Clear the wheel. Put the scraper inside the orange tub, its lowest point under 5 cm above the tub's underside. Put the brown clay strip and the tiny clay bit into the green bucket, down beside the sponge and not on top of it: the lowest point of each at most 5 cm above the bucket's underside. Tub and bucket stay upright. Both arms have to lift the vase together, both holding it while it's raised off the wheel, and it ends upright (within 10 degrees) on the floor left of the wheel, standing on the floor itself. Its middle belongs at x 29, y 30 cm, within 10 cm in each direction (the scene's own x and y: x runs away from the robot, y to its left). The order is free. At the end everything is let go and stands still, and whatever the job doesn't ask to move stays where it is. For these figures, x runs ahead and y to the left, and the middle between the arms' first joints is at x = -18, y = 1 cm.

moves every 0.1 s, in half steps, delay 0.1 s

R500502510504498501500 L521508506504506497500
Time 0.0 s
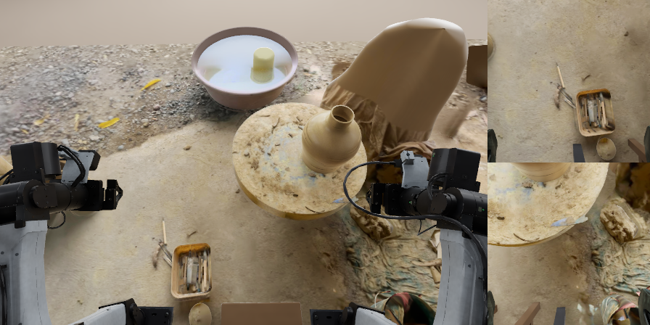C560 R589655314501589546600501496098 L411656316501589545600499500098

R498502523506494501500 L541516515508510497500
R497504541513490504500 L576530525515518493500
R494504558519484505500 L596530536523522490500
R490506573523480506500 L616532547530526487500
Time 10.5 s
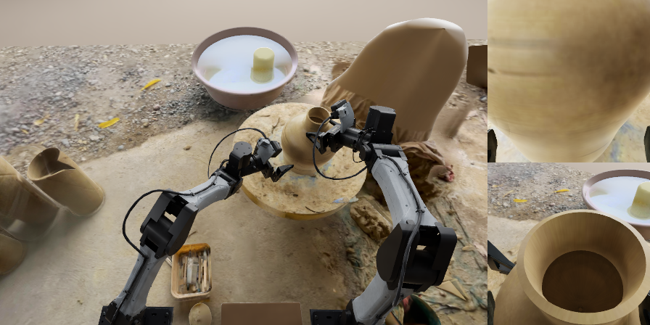C560 R558670380439543567575505566098 L537699371588519543544500410098

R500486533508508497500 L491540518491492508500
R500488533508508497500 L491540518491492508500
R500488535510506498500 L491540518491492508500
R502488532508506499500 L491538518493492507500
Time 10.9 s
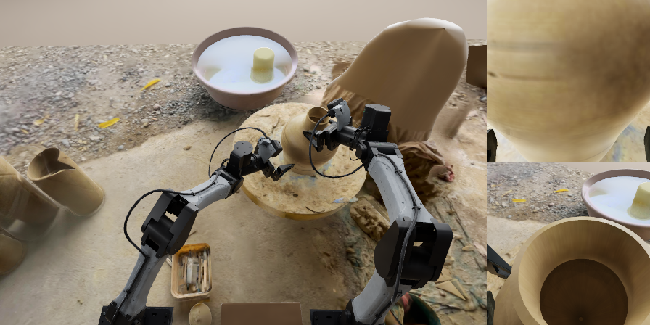C560 R556670382439543567575504566098 L537699372588519543544500410098

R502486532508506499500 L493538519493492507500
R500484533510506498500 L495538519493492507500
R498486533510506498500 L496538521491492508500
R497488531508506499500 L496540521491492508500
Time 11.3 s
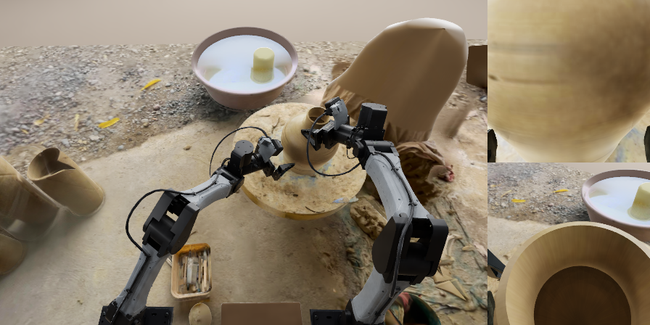C560 R554672384439543567575504566098 L538699373589518543544500410098

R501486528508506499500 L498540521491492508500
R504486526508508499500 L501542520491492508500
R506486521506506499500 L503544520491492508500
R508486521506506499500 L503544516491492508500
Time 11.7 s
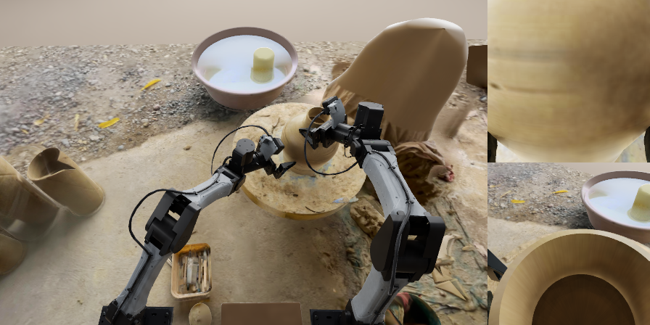C560 R554672385439542567575504566098 L539699375589518542543500410098

R500500500500500500500 L500500500500500500500
R500500500 L500500500
hold
hold
R503490504502504500460
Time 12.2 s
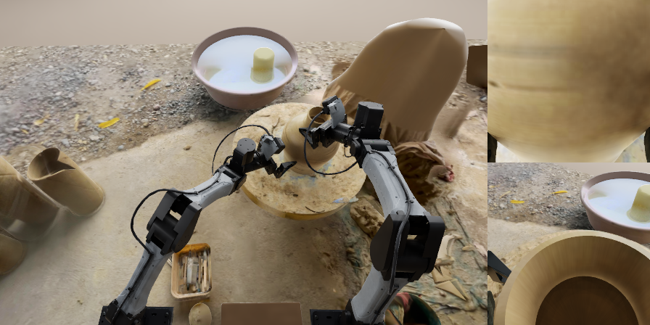C560 R554672386441542568576503565090 L539700375589518542543500410098

R505480507506506499460
R485486495499498506460 L501500504
R462490482496490511460 L501498508
R438440470507478517460 L504482511506492497500
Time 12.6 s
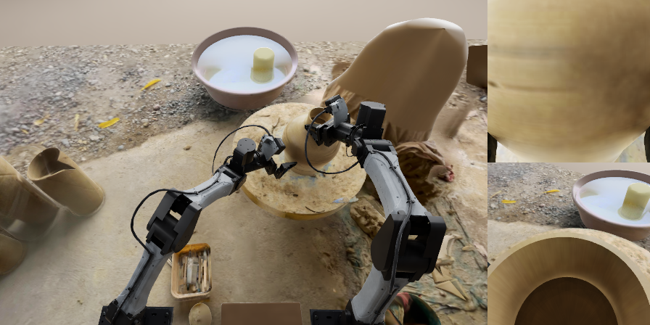C560 R557672387443543570578502562073 L540700374589518541542500409098

R414390460517468526460 L509464515509492494500
R392344442526456530490 L511448518514490489500
R373298423537446536490 L516432520518490487500
R371252413551442536490 L516418520520490486500
R372206405565440533490 L516402520522490484500
R371204401559440534490 L513382518524490484500
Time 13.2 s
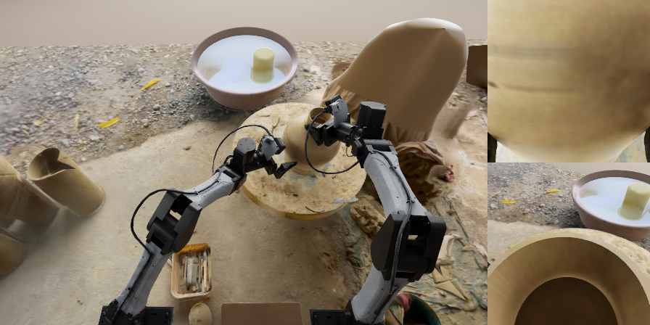C560 R557672387443543570578502562073 L540700374589519541541500409098

R372202395555440535490 L511360514523490482500
R372192393553440535490 L510346512523490482500
R369192389549440536490 L506338509522490484500
R369194391547440536490 L505332507520490484500
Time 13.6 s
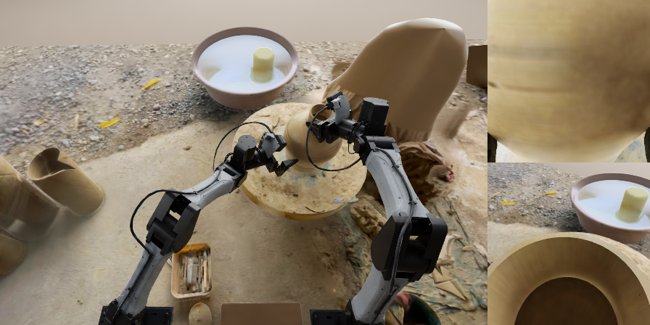C560 R557664387444543571579500562073 L541693375590517541541501409098

R368202393547440536490 L503334506520488484500
R368222397545440537490 L503344506520488484500
R367242403543440537490 L503356506520488486500
R368260407543440537490 L503372506518488487500
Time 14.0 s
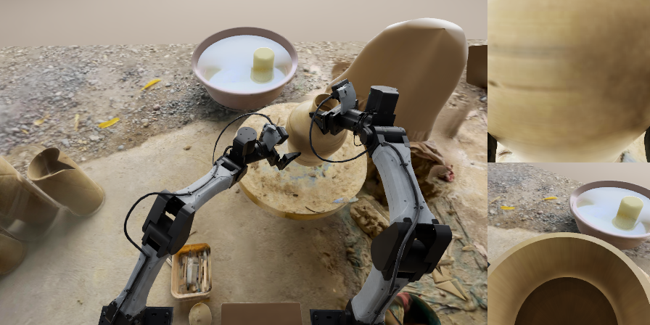C560 R557654387444541572579499562073 L541682375590515541541502409098

R366274410543440537490 L503382506518488485500
R366286410541440537490 L503394504518488485500
R366288410541440537490 L503396504518488485500
R366286410543440537490 L503394506520488484500
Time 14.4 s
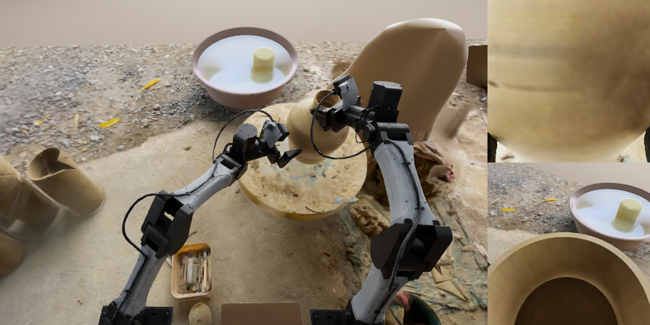C560 R557654387444542572579500562073 L541682375590516541541501409098

R366282408545440537490 L503390506520488484500
R368280407545440537490 L503390506522488484500
R368278407545440537490 L503388506522488484500
R366278408545440537490 L503388506522488484500
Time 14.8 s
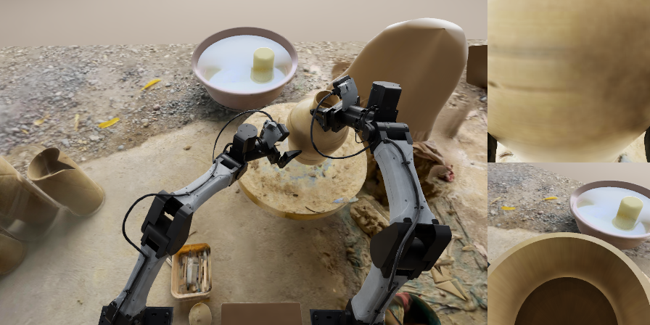C560 R557654387444542571579500562073 L541682375590517541541501409098

R366278408545440537490 L503388506522488484500
R368278407547440536490 L503388506524488484500
R368278405547440536490 L503388506524488484500
R352274398549440536490 L490398504522488484500
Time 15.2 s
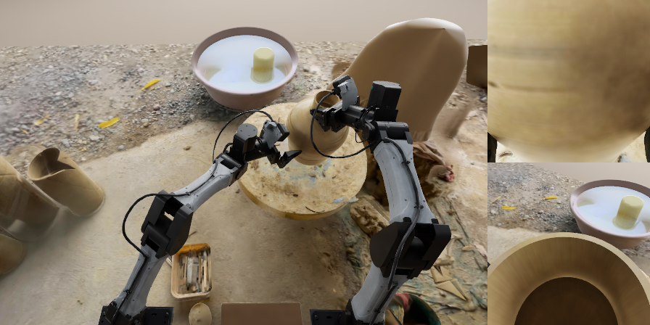C560 R557654387444543571578500562073 L540682375590517541541500409098

R338268388549440536490 L478406500522486486500
R322258375553440537490 L454400494524484486500
R312248364556442539490 L435394489526482485500
R302240354558442539490 L420386482528482487500
R297222347562444540490 L411372477530482487500
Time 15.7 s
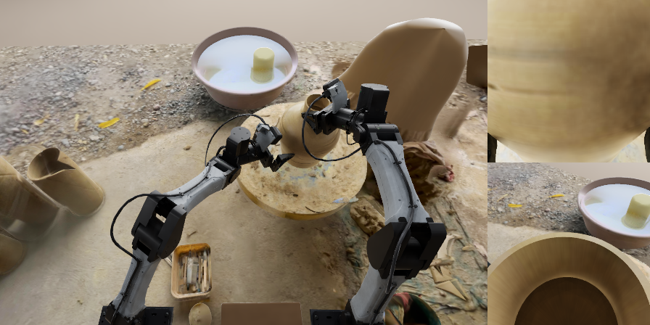C560 R548658385441545568576502565073 L531686372587523543545498411098

R289206338564444544490 L398360471534482486500
R284198333565444547490 L387356469536482486500
R284200331564442552490 L383366468532482488500
R286206330562442554490 L383380468529484491500
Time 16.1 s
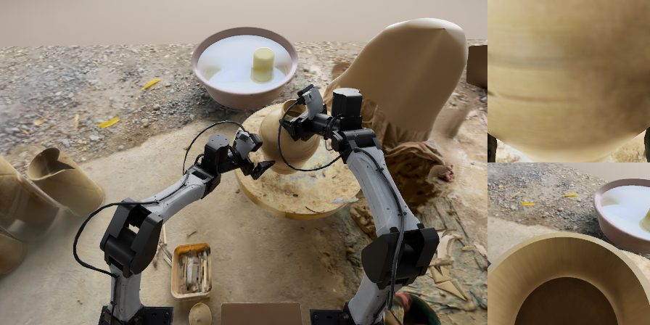C560 R528655378438544565572501569073 L513683364584527548550499413098

R288214334561442556490 L385394467525484494500
R290218334559442557490 L386406463522484496500
R287224340555442559490 L386410463520484497500
R285226349553444562490 L386412463520486499500
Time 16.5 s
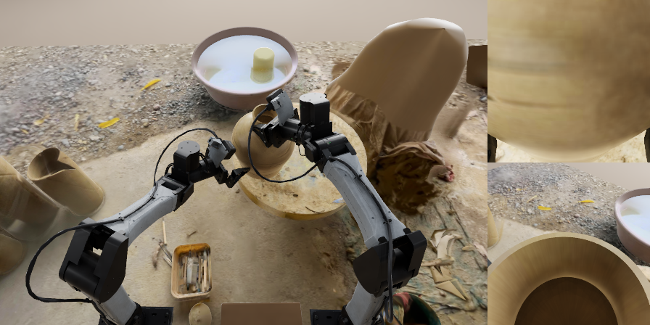C560 R505653369433543560567501574073 L490681354578534552556498417098

R285228351552444564490 L387414467522486500500
R283234351548442567490 L385420469522486500500
R288242344545444569490 L389428469523488502500
R293244339541446570490 L393434466523492502500
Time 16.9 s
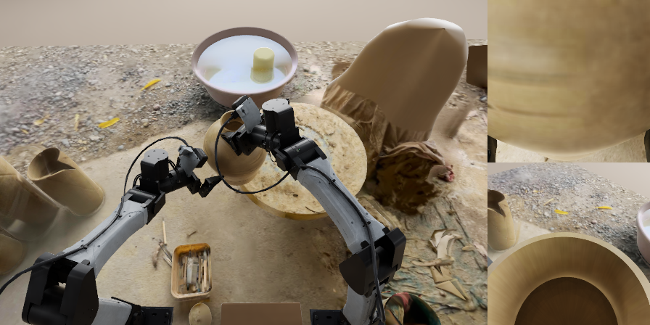C560 R485652363428542555561500579073 L472680347572539557562499422098

R299242336541446574490 L396440472527494503500
R298236334544444580490 L397444478531494505500
R307256339543444582490 L407460490536494506500
R312274342543442584490 L411474501540494507500
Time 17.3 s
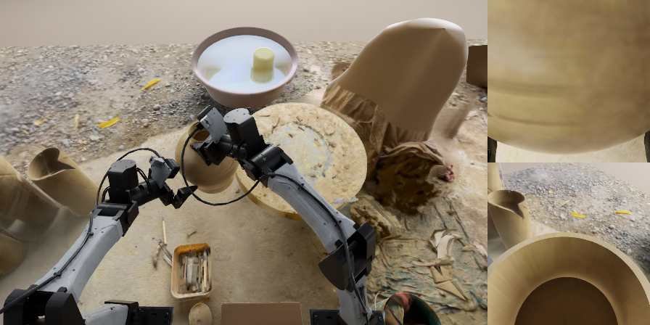C560 R464656356424541550555499583073 L452684340566545561568499427098

R322322351536442579490 L424502519540496509500
R327358356532442576490 L433522536542496509500
R340364366532448578490 L447530546548502508500
R345366371530452578490 L454532551552508505500
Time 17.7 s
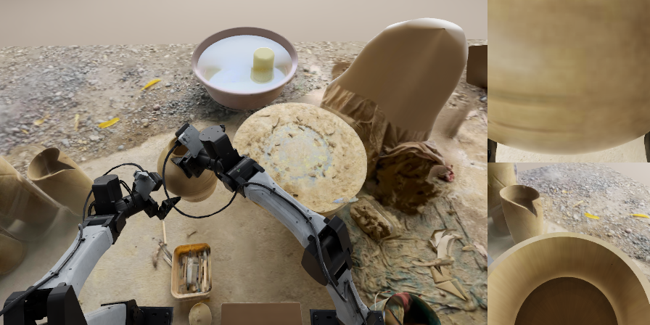C560 R451673354421542546550500586073 L439701337560550562572499431098

R347362370530454580490 L456528552556510504500
R350352372533454582490 L457520558560510506500
R352348376535454583490 L464518561562510505500
R355348377533454582490 L467520565560510506500
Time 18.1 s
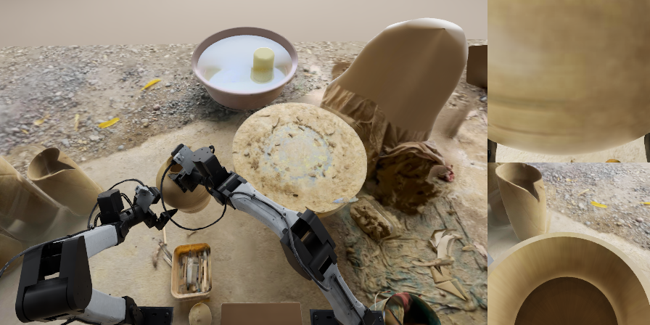C560 R443699353421543545550501587073 L432727336560551562573498431098

R357356377533454582490 L469524568560510506500
R357362377530454580490 L472528570558512506500
R361360380530454578490 L474522574556510504500
R362354384530452578490 L475514579556510504500
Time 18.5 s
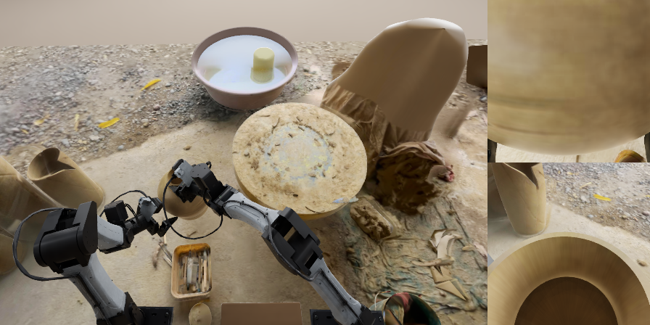C560 R439720352421543544550502587073 L428748334559552561573497431098

R367328389530454580490 L480498583556510504500
R368312393532452580490 L482488582553510503500
R368292393532452578490 L485472578551508501500
R366280394532452576490 L486466573547508500500
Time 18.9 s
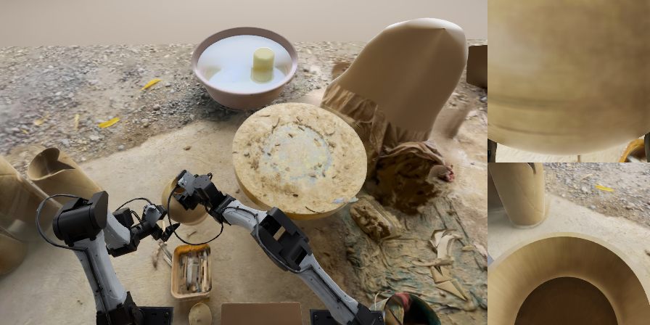C560 R439732353421543545550502586073 L428760335560552561572498431098

R366262394530450576490 L486446571547506500500
R366246394532450576490 L486432573547506502500
R364236394532450576490 L486422573547506502500
R366234394532450576490 L486420573547506502500
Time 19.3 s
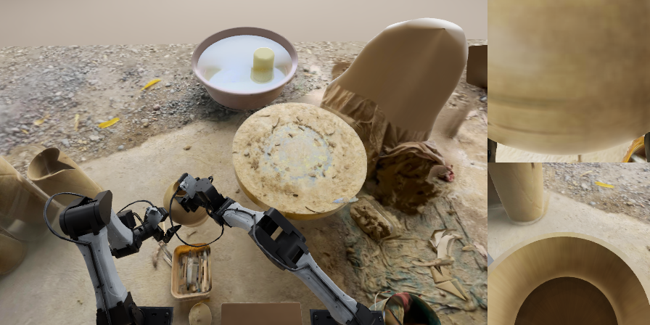C560 R439735353422543545551502586073 L428763335560552561572498431098

R366236394532450576490 L486422571545506500500
R365236392530450576490 L486422571545506500500
R365236392530450576490 L488422571545506500500
R365238392530450576490 L488422569545506500500
R368230405538454581490 L490440569545508500500
R370220419545456583490 L491456566545508500500
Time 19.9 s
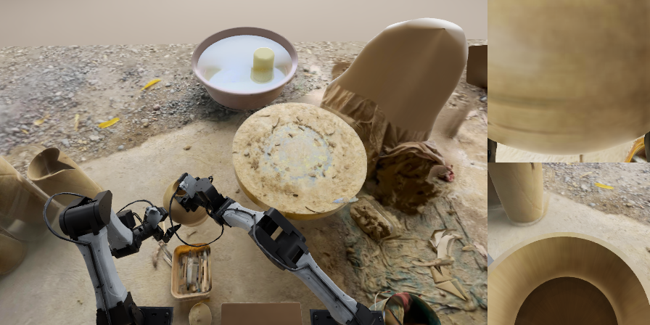C560 R439735353421542545551502586073 L428763335560551561572499431098

R369252423545456583490 L492488570542508499500
R369276425545454583490 L495512566540508499500
R369298425543454582490 L497530562536508498500
R369308425540454580490 L498538557534506498500
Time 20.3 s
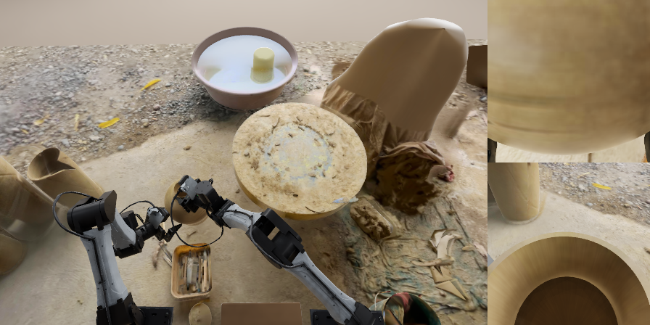C560 R438746355422541547551499586073 L427774338561549563572501430098

R369298425540454580490 L497526555534506498500
R367288426542454580490 L497516555534506498500
R365270426542454580490 L496498558534506498500
R365260426542454580490 L494486560535506500500
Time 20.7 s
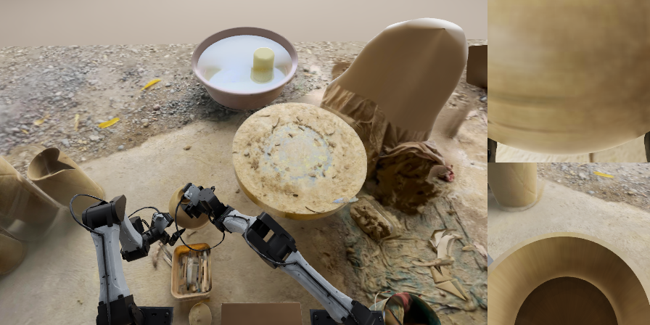C560 R439760355422542546551500586073 L427788338561549562572500430098

R363250426542454580490 L494474560535506500500
R363244426542454580490 L492470560535506500500
R366244428540454578490 L492460558533506500500
R370246429537456575490 L493454554531504501500
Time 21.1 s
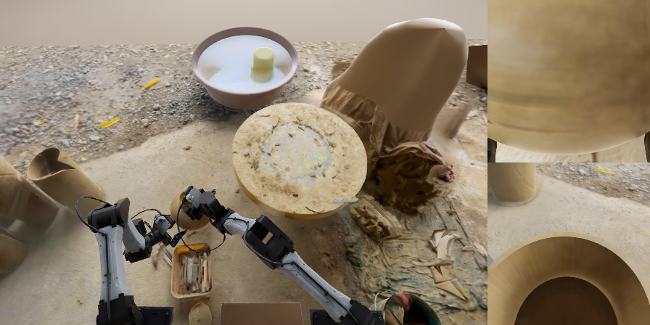C560 R439766355422542547551500586073 L427793338561548562571500430098

R372254431535458571490 L493450552529504501500
R377268434532458567490 L494452548526504499500
R384292439527462560490 L493456544524502500500
R392316442524464555490 L495460541522502500500
R403344446518468548490 L494464536518502501500
R414372450513470540490 L493470532516500501500
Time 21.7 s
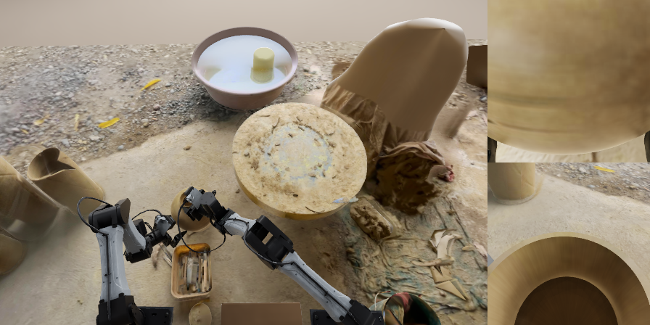C560 R439767354422543546551500586073 L428794337562549562571500430098

R423392453510474535490 L493472528514498502500
R429410456507476531490 L490474526512498500500
R500500500500500500490 L500500500500500500500
R500500500
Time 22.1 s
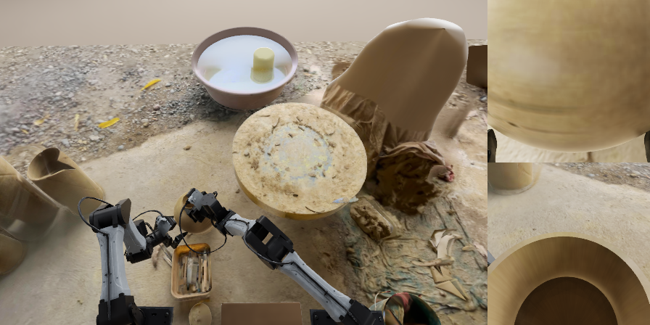C560 R441771354424546546552502585073 L428794337562549561571499429098

R495496497
R491494494
R490494492
R490494492
R490494492504496501526
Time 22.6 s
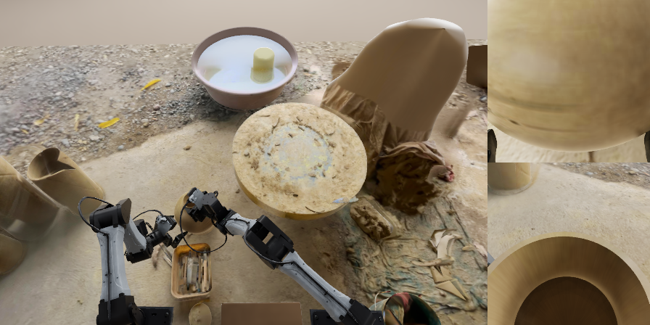C560 R442771355424546546553503585073 L429794337562549561570500429098

R490494492504496501526
R490494492504496501524
R493492497
R499492504
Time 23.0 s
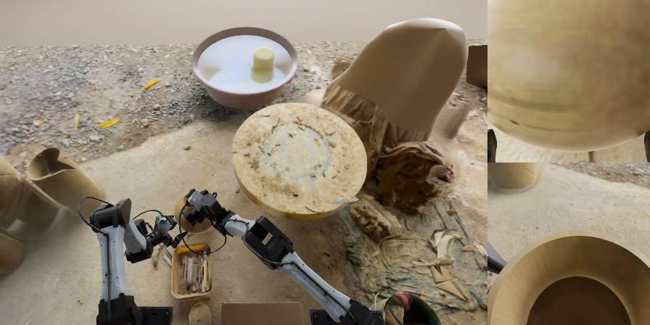C560 R440771352423547544551502586098 L429794337562549561570500429098

R501492508
R499492508
R501492508 L495498493
R499492508 L492494489
R509478503 L485488482
R516464499 L477480476
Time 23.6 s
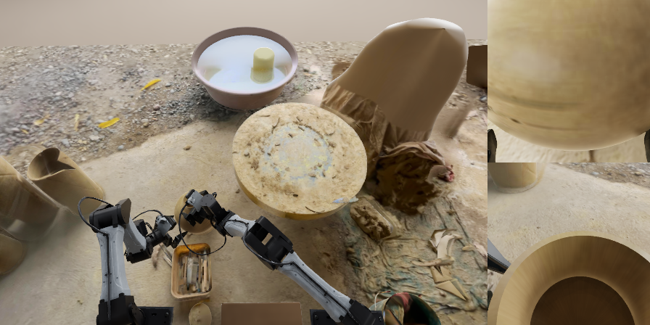C560 R441771352423546544551501586098 L427794336561549562571500430098

R531436491 L466464465
R538408487500500500500 L460450456
R540362487504492497500 L464434458502506498500
R535316494510484496500 L475426460501508496500
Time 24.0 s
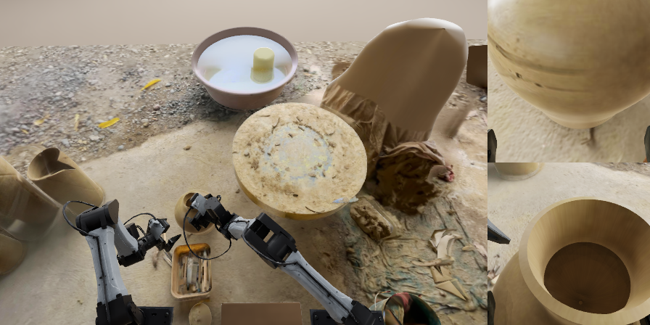C560 R449768345426554540549503587098 L420788331559550563573500432098

R530282507514474489500 L490418467501510496500
R533276513515468481500 L499416470501510494500
R548300506511462472500 L501414471499508494500
R569338486506458462500 L501414471499506492500
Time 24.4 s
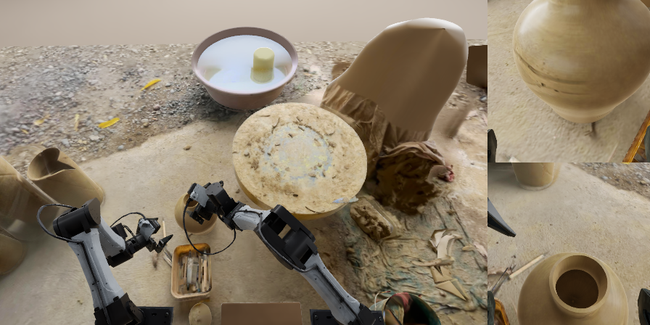C560 R452733346423554534537493593098 L416775329559550563572503430098

R596378471499458458500 L501424473497506492500
R614392466495460458500 L501436473496504490500
R636404466492466467500 L506456475494504491500
R651406468494470477500 L510466474494504489500
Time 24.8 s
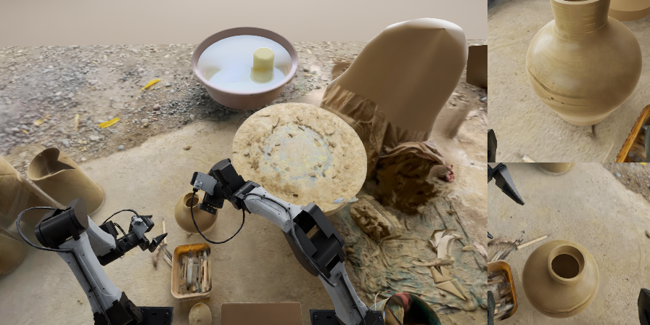C560 R467716343430568520517488598098 L414764327559550563571504430098

R663428467494476487500 L513480480496504489500
R670454460490480492500 L513486481496504490500
R670480460489484498500 L512490488498504490500
R664490461488486502500 L512490488499502492500
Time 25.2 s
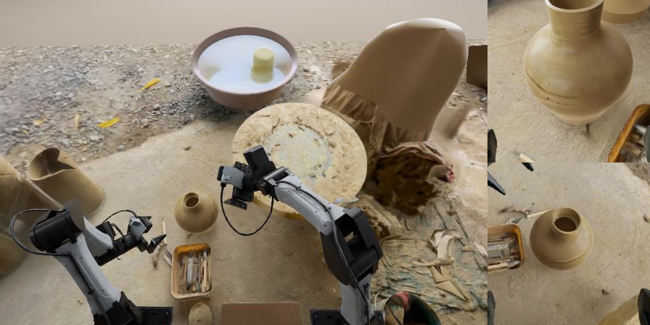C560 R493707341433573514510490599098 L415763325560550562571502429098

R662488463491486506500 L510490490499502492500
R657482466494488509500 L509490492499502492500
R654478465494488511500 L507488495501502494500
R654480461492486514500 L507488495501502494500
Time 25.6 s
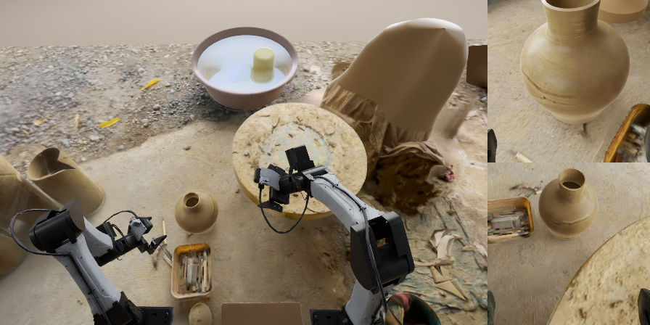C560 R524708339431572510509495599098 L415763325561551561571501429098

R651482457492486514500 L507488495501502494500
R652484453490486512500 L507488495501502494500
R648492450490486512500 L507488495501502494500
R644500454490484514500 L507490495501502494500
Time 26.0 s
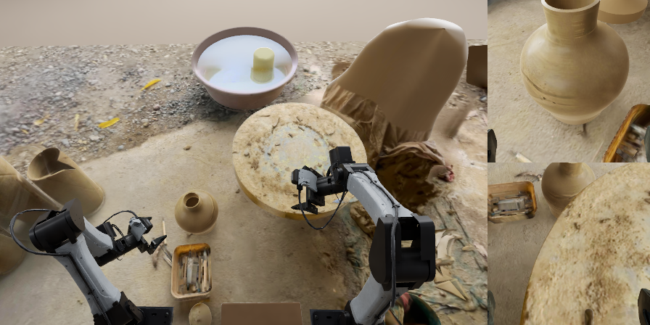C560 R551708338429570509508496600098 L415762325561550561571501429098

R620520457488486512500 L503494495
R598534456486486513500 L503498495
R562534459488488512500
R541530468492490510500
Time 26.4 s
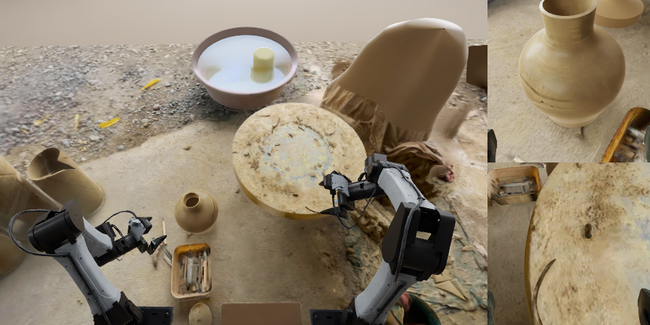C560 R569715335426567505506498600098 L416761324562549561570500429098

R522520476493492507500
R515514479493494505500
R509506482491498506500
R507500484489500504500
